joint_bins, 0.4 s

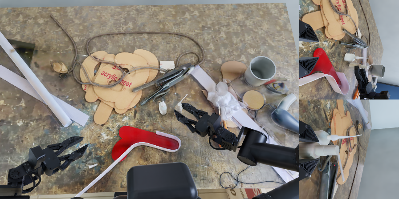R joints 108 -113 -55 -109 -56 -33 -10, 426 -109 66, 63 73 -27, 76 -65 -1, 32. L joints 62 30 57 -147 39 21 -56, 259 272 176, 54 -70 -47, -79 -61 0, 29. Camera 66 7 1168, 35 1 -94, -1 -100 -1

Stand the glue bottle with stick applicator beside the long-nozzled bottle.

131 124 128 135 130 122 130 0 128 128 128 128 128 128 128 73
